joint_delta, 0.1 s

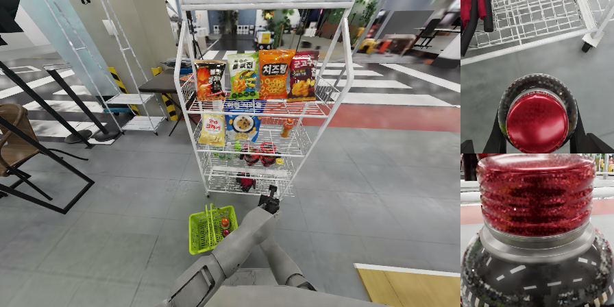R joints -1 0 17 44 5 51 -41, 535 -193 -552, 93 -34 13, -34 -94 0, 65. L joints 12 2 -52 -79 41 39 -41, 507 -177 -460, 58 -20 -79, -33 -94 -1, 61. Torso joints -555. Base. Camera 159 61 346, 68 0 -73, 0 -100 0

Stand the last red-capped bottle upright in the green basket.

R500500500500500500500460 L518491495548497477526501 B500500500
